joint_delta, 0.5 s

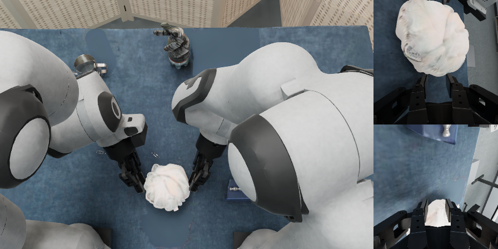R joints 27 12 -3 -155 42 124 36, 189 -55 50, -64 31 -70, -74 -3 67, 30. L joints -4 10 -12 -160 -39 128 55, 181 94 50, -61 -37 -70, -74 -3 67, 30. Camera 11 -40 1017, 33 1 -94, 3 -100 0

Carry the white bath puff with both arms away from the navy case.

R501455501492487475530500 L493453500493503466477499
